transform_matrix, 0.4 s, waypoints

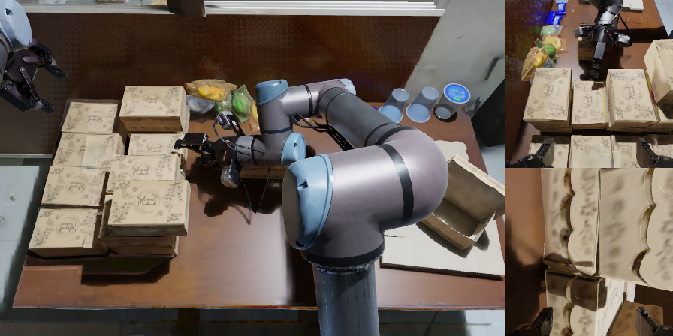R 574 181 71, 22 88 -42, 0 43 90, 87. L 579 414 300, 0 -50 -87, -100 -1 1, 87. Camera 43 11 947, 49 -1 -87, 0 -100 1
right matrix: -0.975 -0.001 0.221 0.574 0.199 0.428 0.882 0.181 -0.096 0.904 -0.417 0.071; gripper: 0.087
left matrix: 0.009 -1.000 -0.001 0.579 -0.867 -0.007 -0.498 0.414 0.498 0.005 -0.867 0.300; gripper: 0.087

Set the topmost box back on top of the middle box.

right matrix: -0.975 -0.002 0.221 0.574 0.214 0.238 0.947 0.156 -0.054 0.971 -0.231 0.167; gripper: 0.088
left matrix: 0.009 -1.000 -0.001 0.579 -0.867 -0.008 -0.498 0.414 0.498 0.005 -0.867 0.299; gripper: 0.088
